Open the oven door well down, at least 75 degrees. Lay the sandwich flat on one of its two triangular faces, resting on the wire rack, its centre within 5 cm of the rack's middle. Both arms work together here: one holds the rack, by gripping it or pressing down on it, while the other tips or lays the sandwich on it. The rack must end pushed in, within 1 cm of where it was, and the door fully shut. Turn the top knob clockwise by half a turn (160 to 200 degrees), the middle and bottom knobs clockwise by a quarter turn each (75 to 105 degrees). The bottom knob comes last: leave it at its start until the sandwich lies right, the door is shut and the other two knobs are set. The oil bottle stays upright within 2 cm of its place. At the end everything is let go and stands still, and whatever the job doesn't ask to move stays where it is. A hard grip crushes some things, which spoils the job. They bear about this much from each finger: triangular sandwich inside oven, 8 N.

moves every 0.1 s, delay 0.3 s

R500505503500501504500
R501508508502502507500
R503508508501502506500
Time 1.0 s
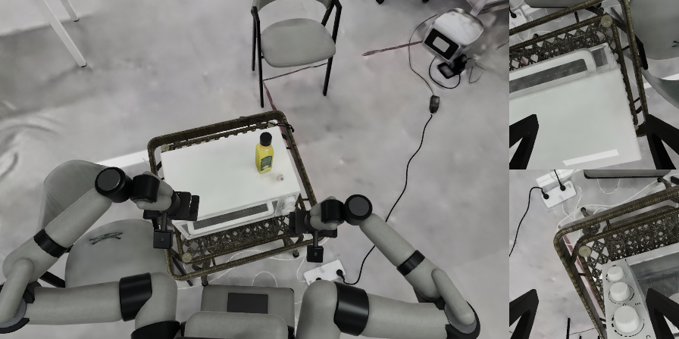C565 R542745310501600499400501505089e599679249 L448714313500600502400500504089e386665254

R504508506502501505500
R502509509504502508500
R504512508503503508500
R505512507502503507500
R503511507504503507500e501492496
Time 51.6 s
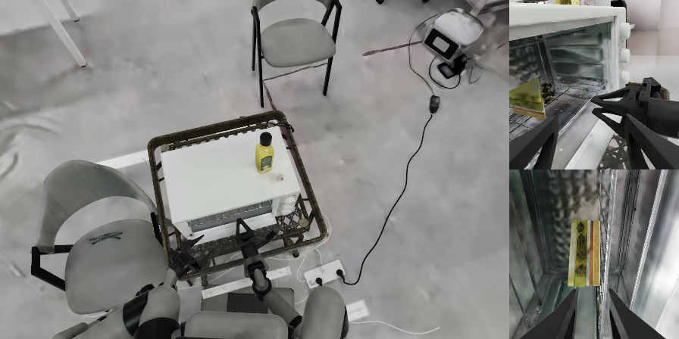C565 R485790331466498594501600502025e550748226 L463772306573498568568510427046e392717226

R508499496501500496500 L504506485494498490500
R509499495501501495500 L504505487495498491500e503503499
R510498495502501493500 L503505487496498491500e503503500
R510498494502500493500 L502505488496498491500
R510499495502500493500 L501502493496497492500
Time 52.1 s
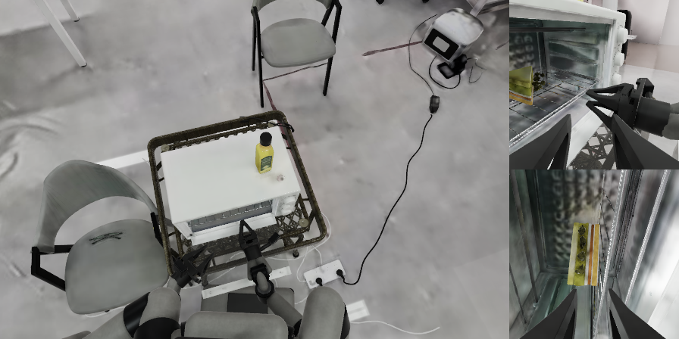C565 R489790329467499594509600504025e553747225 L464774299570494571571494429033e393719223

R511499496502500493500 L503503490496498491500
R510499496502500493500 L504504487496498490500
R511499496502500492500 L504506485495498491500
R510499497502500493500 L504505486495498491500e504504499
R510499498503500493500 L503504487495498491500e504504501
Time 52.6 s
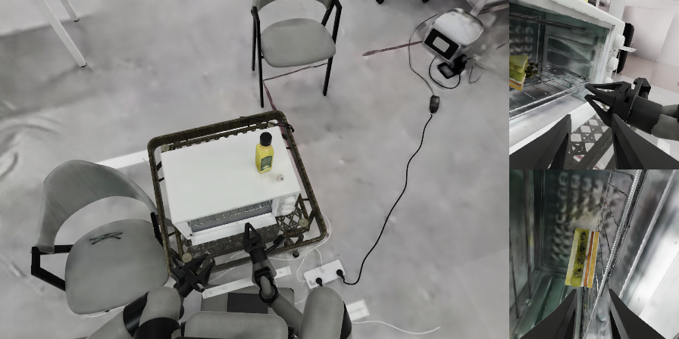C565 R494789327468500595521598507025e557745223 L465776293567490574571479433033e395720222

R510499498503501493500 L503504489496498491500
R511500499503501492500 L502502492497497491500
R510499499502500493500 L504505488496498491500
R510499500502500493500 L504504487496498491500
R511499501503500492500 L503505486495498491500e505504498
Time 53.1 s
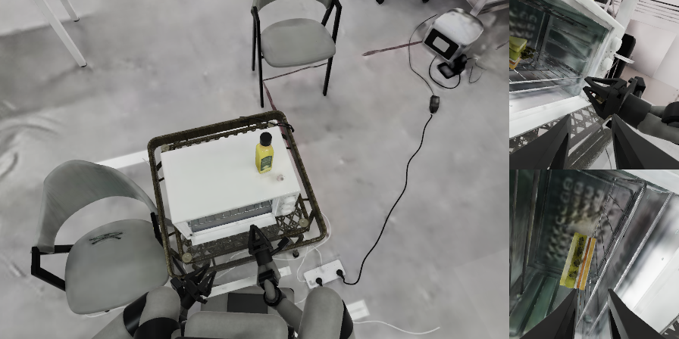C565 R499788325468501595533594510025e561743222 L466778286563487577569462438033e397722220

R511499501503500492500 L504505486495498491500e506504499
R511500501503501493500 L504505488496498491500
R512499503503501493500 L502502493497497491500
R512499504503500492500 L504504488496498491500
R512500503503500491500 L505505485495498491500
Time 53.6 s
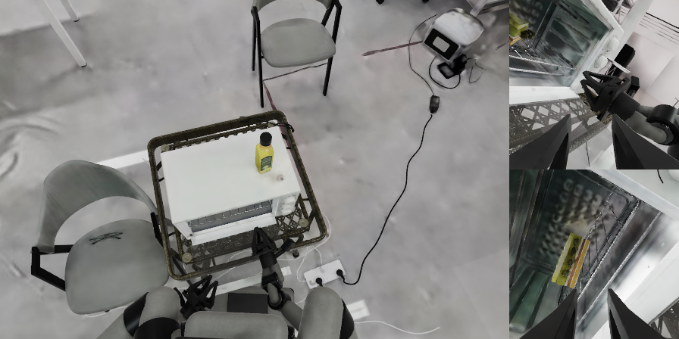C565 R503789323469502595544589513025e564742222 L467781278558486580563446444033e399724218

R512499504503501492500 L504505486495498491500
R511500504503501493500 L504505486496498491500
R512501504503500492500 L504505487496497491500
R512502504503500491500 L505506486495497490500e507504495
R512501504503500492500 L505506486495498490500e506503497
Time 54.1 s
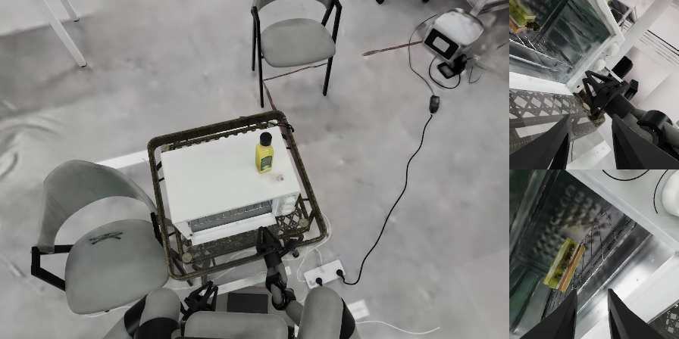C565 R507788324470502595555582516025e566741223 L468782273553484583557434451033e402725215

R512501504503501493500 L503508490496498492500
R512501504504501492500 L501510495497498493500
R512502505504500492500 L502512493497498492500
R512502505503500492500 L504514489496498491500
R510501505502500493500 L503511493497498493500e507506501
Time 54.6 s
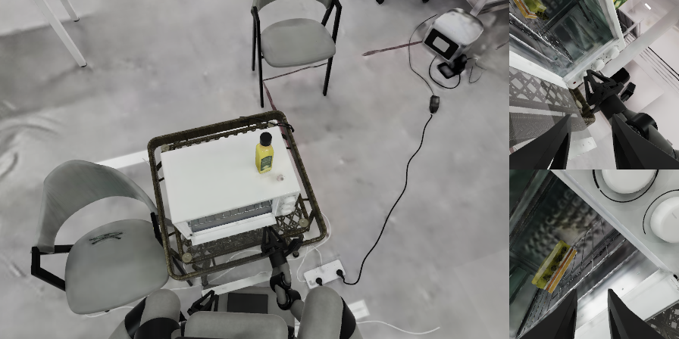C565 R512788324470501595564574519025e568740224 L468785267548483586548423458033e405727211

R509500504503501493531 L502511495497498494500e506507506
R510501504503501493531 L502511498498499494500
R511502505503501493519 L500513502499498494500
R511501505503500493500 L502514499498498493500
R511501505503500492500 L502514497497498493500
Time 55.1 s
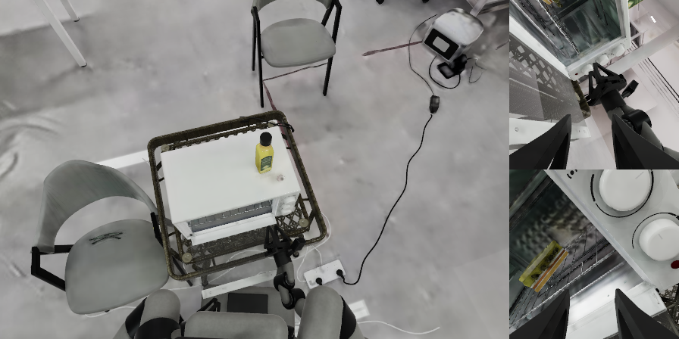C565 R516789325470501596573565522044e569739225 L469792262544485589540415466033e408729209

R510502505503500493500 L502512495497498494500e507506503
R510502505503501493500 L502512496497498494500e507507505
R510501505503501493500 L503513498498499493500
R510500506503500493500 L500513502499498493500
R511501506503500493500 L500514500498497494500
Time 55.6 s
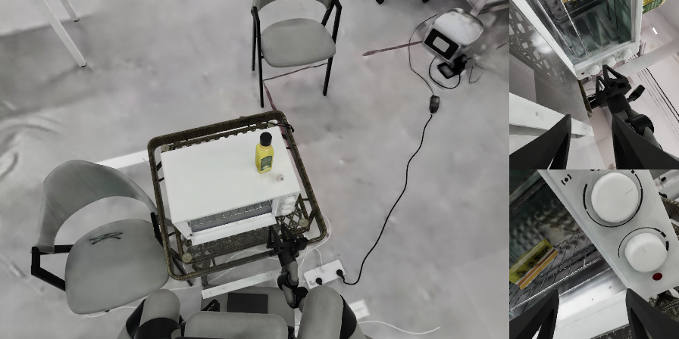C565 R520790326471500596580555524055e570739226 L469799260540486590532410472033e411732208

R511501506503501493500 L502514498497498493500
R510502505502501493500 L502513499498498493500
R509502505502500494500 L501513501498498494500
R509501505503500494500 L501513504498497495500e509508506
R510501505503500494500 L501513505498497494500e509508507
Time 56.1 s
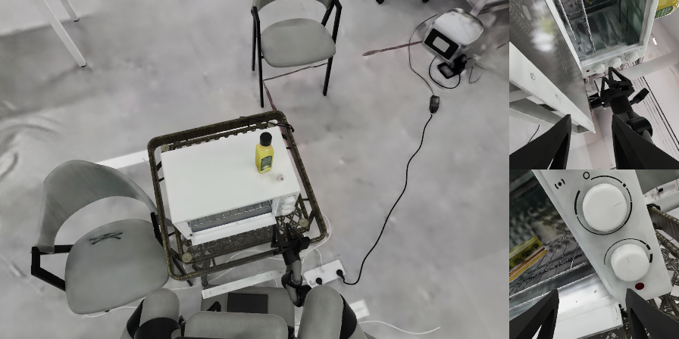C565 R524791327471500596585545526055e570739227 L469806259538486592524406476033e415735209

R508501505502501494500 L501513507499498494500
R509501505502501494500 L500513508499498494500
R509501505502501494500 L499513507499498495500
R509501505503501494500 L500513506499498494500
R506500505502500496500 L500508506500498496500
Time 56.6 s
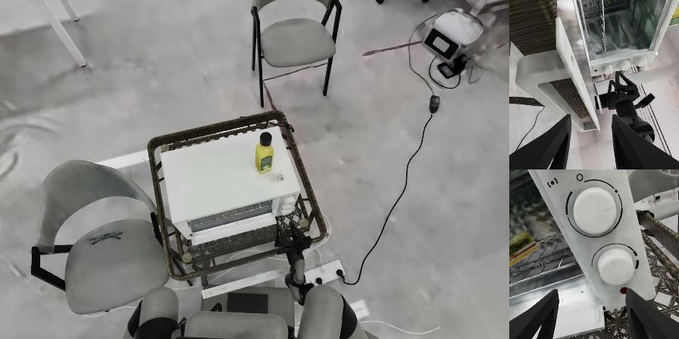C565 R527791328471500596589536527055e571738227 L470813259535489593516403483033e419738210

R508501505502500495500 L501506508500498497500
R509501506502500494500e497503497 L501508510499498496500
R511502506502501492500e496504496 L500511512499498495500
R508503505502501493500 L500512513499497495500
R503504502502500494500 L501511512499497495500
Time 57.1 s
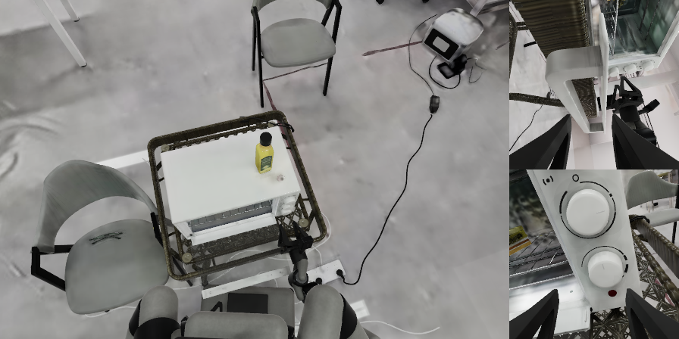C565 R531792329471499596592527528055e571738228 L470819261533490594510402486033e423741211

R506504503501501495500 L502507510500498496500
R508503504501501495500 L502502511500498498500
R506502504501500496500 L501499513e503502498
R507503504501501496500 L502499512e503501497
R506501504502501496500e494505495 L503499511
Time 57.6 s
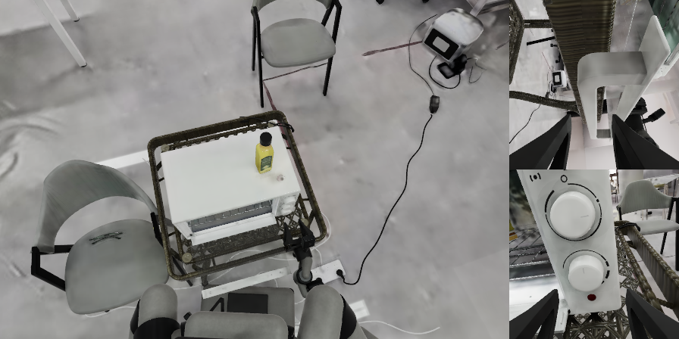C565 R535793331471499596595515529055e570739228 L470824265531491595505401489033e427743214

R505500505502501496500e493505494 L506499509
R503501504 L506498509
R499503500499499498500 L505498508
R500502501 L504498507
R501502502500500498500 L504498507
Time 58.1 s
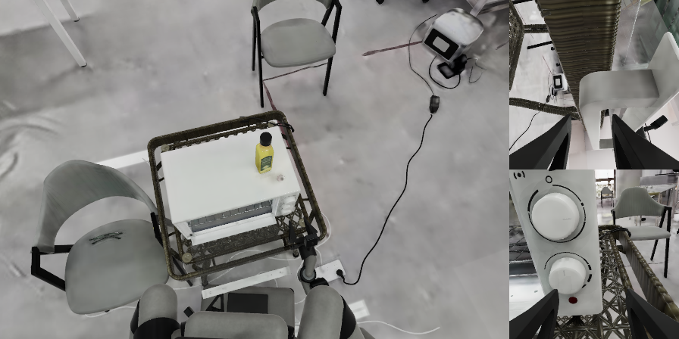C565 R539793333473498596596507528055e569740227 L470825269530492595506401489033e427744214

R502502502e494504496 L505498507
R503501503501500498500e494505495 L505498508
R501502501 L504498508
R498502501500500499500 L504498508
R500502501 L505498507
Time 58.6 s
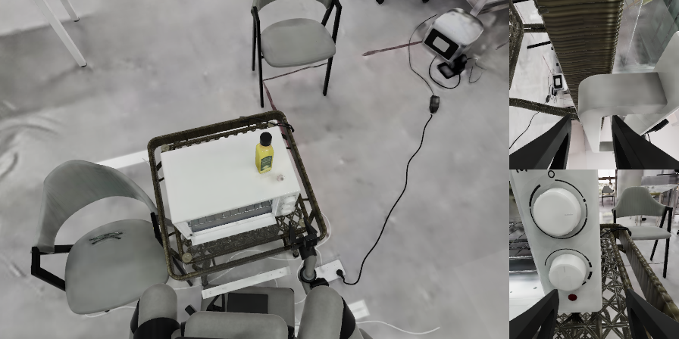C565 R539793333472499596596505528055e569740226 L471824271530492595506401490033e427744215

R500502502500500499500 L505498507
R502502502 L505498507
R503501503500501498500 L504498508
R503501503e495504496 L504498508
R503501503500501498500e494504495 L504497507
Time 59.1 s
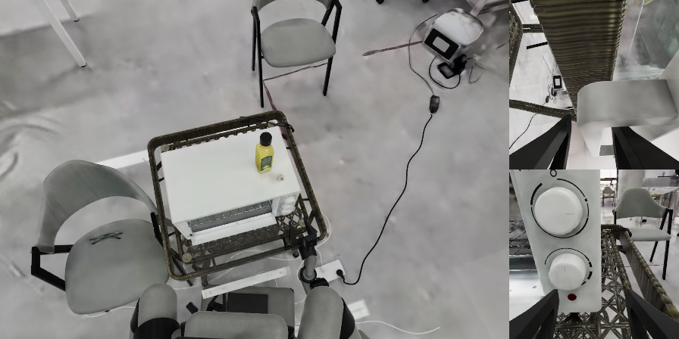C565 R539793333471498596596503529055e568741226 L472824274530492595506401490033e427744216

R499502501 L504498505
R497502500 L504498503
R498501501 L503499502
R499501502 L503499502
L503499502
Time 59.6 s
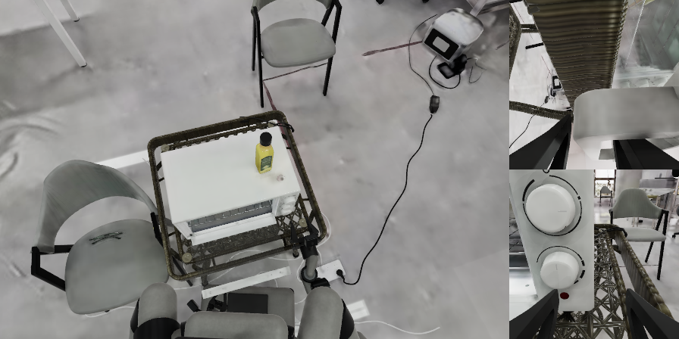C565 R541794333473499596596501527055e567742225 L472824276530491595505401489033e428744217

L502499502
hold
hold
hold
L502486498501500499500
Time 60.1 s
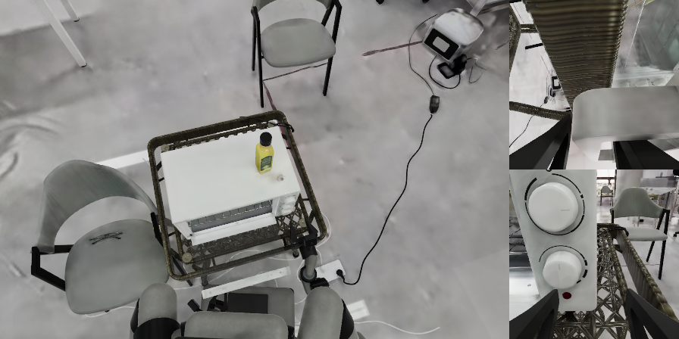C565 R540794333472499596596501528055e566742225 L473824276529491595505401489033e427744216

L503472495
L499457494502500501500
L496449496503501502500
L495444503504501502500
L494445508503501502500
L492444517504500502500
L491445522504501502500
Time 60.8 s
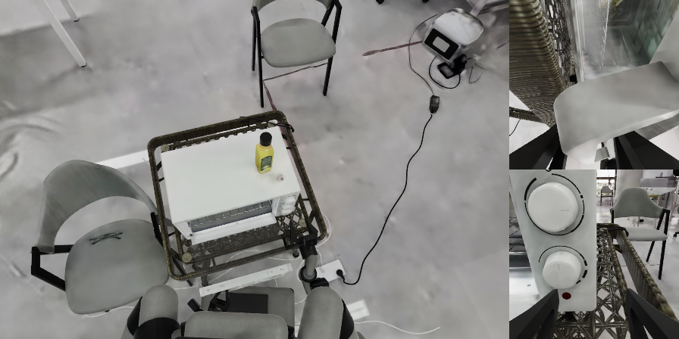C565 R540794333472499596596501528055e566742225 L475805276529489595503401487034e416737214

L489447530505501502500
L487450534505501503500
L486454538505501503500
L486456541505501502500
L484461545505500502500
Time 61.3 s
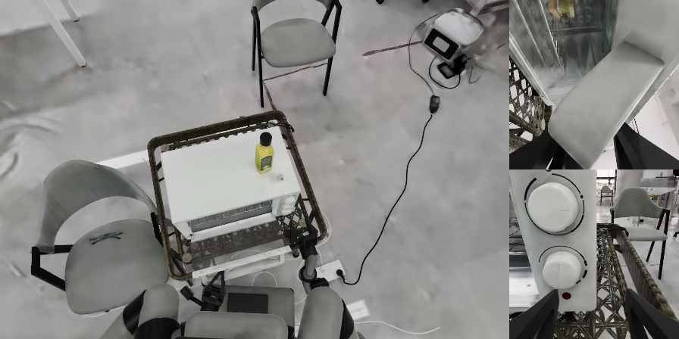C565 R540794333472499596596501528055e566742225 L473779286529485595504402483035e402726220

L483465548505500502500
L485477541503500502500
L487486530
L492494517500500501500
L493497513
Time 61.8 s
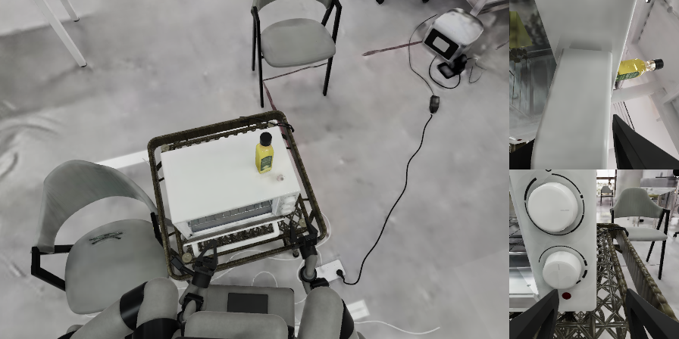C565 R540794333472499596596501528055e566742225 L468759308529478593506403475034e394718231

L494498513501501501500
L494497513
L494498511
L495499508
L495499507
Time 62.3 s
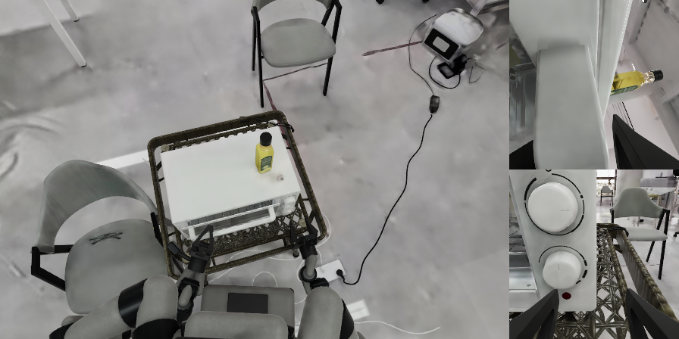C565 R540794333472499596596501528055e566742225 L465755317530477593507404474034e393715235

L496499505
L496499505
L496500505e499495508
L496500506e499495509
L496498506
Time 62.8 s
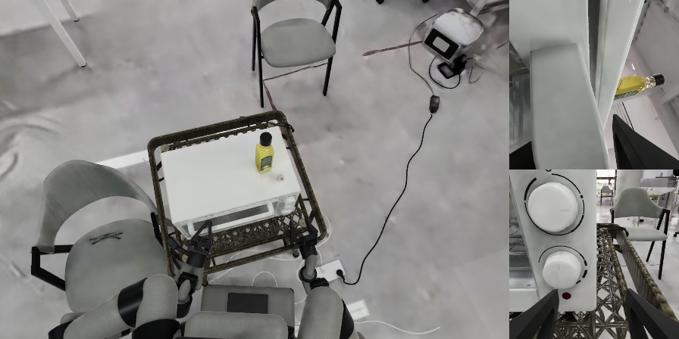C565 R540794333472499596596501528055e566742225 L464754320530477593507404474034e392714237

L496498504
L495498504
L495498504
L496498504
L496498504
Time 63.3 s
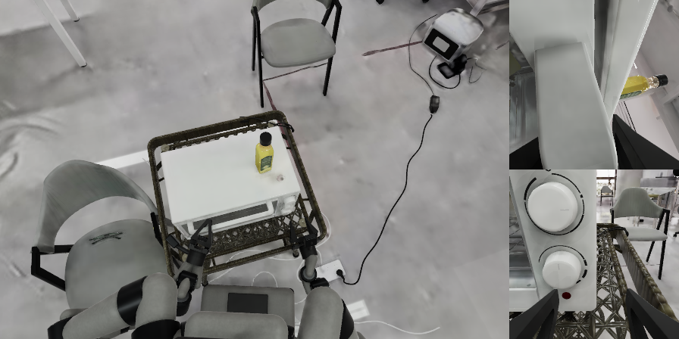C565 R540794333472499596596501528055e566742225 L464755321531478593507403475034e392713238

L496498504
L496498504
L496498504
L496498504
L496498504
L496498504
L496497504
L496497504
R495500501 L495499499502499501505
R489500503 L494500494502499501506
R486500504 L493502490
R486500504 L492505487
R487500504 L494507485
R487500505 L495506484
R487500506e487507499 L495505485
